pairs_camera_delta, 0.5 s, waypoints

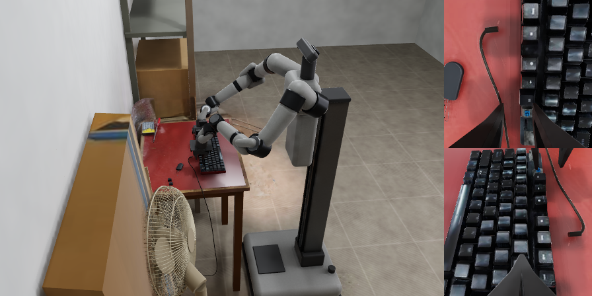R -95 -13 2169, 10 95 -28, -99 7 -13, 0. L -109 46 2056, -12 67 74, 98 -1 17, 27. Camera 1260, 0 -83 -56

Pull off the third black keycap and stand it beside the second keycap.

R: position x=+7 y=+8 z=+10 rotation rx=+1.5 ry=+1.4 rz=-0.7 | L: position x=+6 y=-1 z=+3 rotation rx=+0.2 ry=+0.6 rz=-0.1 grip=+1
